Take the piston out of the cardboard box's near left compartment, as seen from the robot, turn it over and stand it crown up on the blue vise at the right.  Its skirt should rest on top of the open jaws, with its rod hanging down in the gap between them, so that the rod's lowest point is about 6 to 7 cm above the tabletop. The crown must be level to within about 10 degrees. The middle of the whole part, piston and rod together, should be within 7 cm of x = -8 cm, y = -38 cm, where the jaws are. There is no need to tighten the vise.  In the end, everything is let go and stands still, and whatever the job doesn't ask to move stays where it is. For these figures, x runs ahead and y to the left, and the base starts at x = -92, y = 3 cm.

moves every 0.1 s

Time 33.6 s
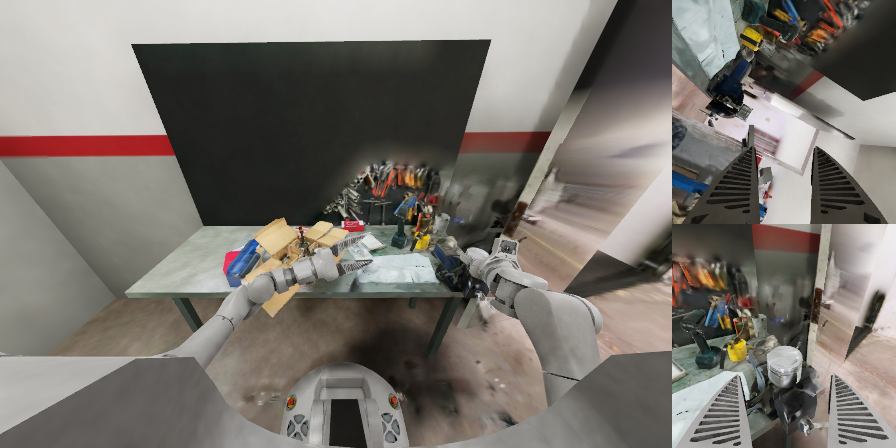C530 R629617378546543578586499449116e564604240 L527601375593486535471413541076e420589276 E500530

R498499499
hold
hold
hold
hold
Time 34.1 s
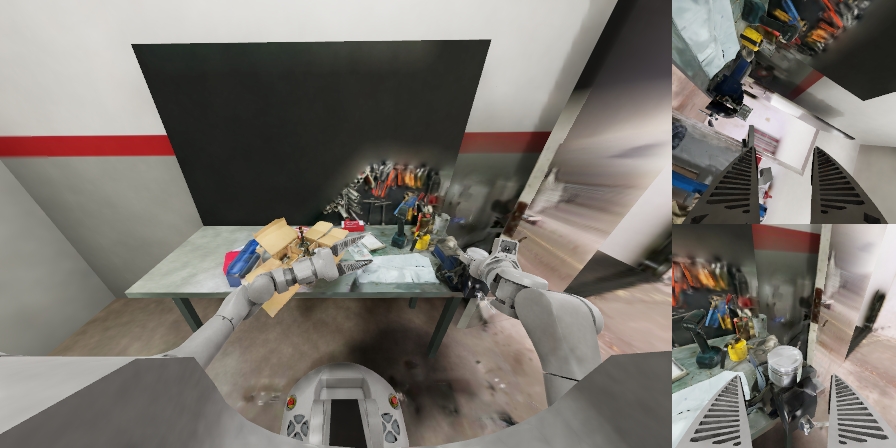C530 R629617378546543578586499449116e564604239 L527601375593486535471413541076e420589276 E500530

hold
hold
hold
hold
hold
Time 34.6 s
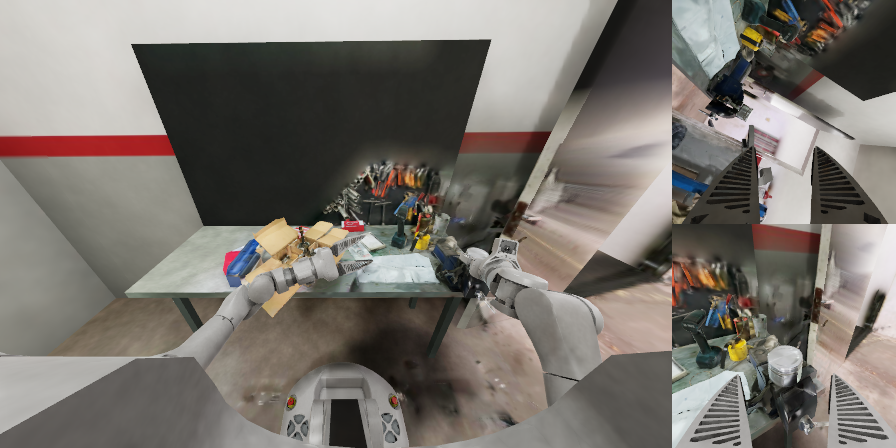C530 R629617378546543578586499449116e564604239 L527601375593486535471413541076e420589276 E500530

hold
hold
hold
hold
hold
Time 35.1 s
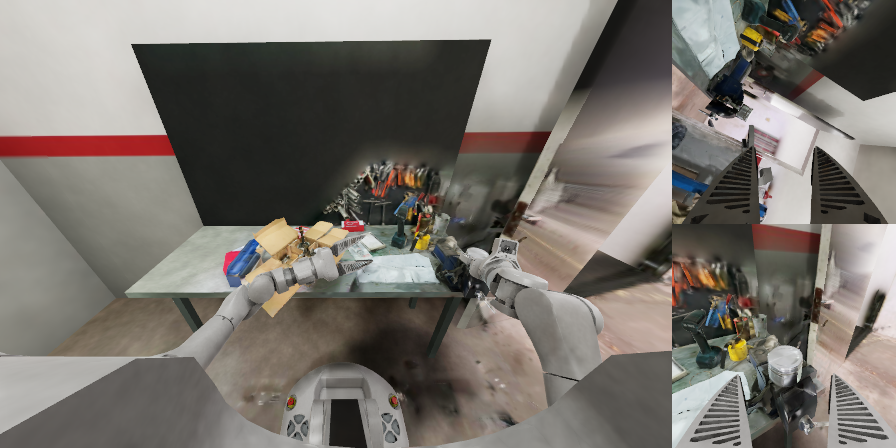C530 R629617378546543578586499449116e564604239 L527601375593486535471413541076e420589276 E500530

done
